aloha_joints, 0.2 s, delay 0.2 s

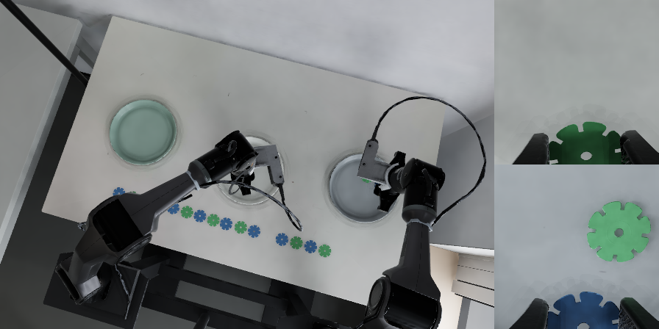R joints -6 121 -89 2 64 -92, 414 -321 56, 0 0 -100, 100 -6 0, 31. L joints -39 122 -101 -3 69 25, 348 29 58, -1 0 -100, -88 -48 1, 32. Camera 224 -37 986, 15 6 -99, 29 -96 -1
[-0.672, 2.126, -1.761, -0.054, 1.204, 0.439, 0.34, -0.103, 2.112, -1.561, 0.029, 1.123, -1.611, 0.34]

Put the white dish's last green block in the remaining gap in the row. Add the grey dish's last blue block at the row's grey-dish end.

[-0.769, 2.098, -1.688, -0.038, 1.145, -0.054, 0.27, -0.103, 2.112, -1.561, 0.029, 1.123, -1.611, 0.26]
